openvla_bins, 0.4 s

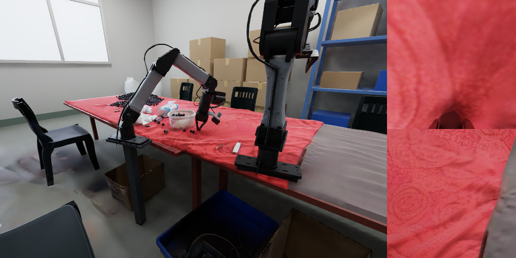R 399 -241 686, 23 68 70, 91 10 -39, 98. L 31 -7 930, -21 91 35, -11 33 -94, 13. Camera 331, -1 -94 -34

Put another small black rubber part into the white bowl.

128 128 128 128 128 128 255 112 72 127 138 108 106 0
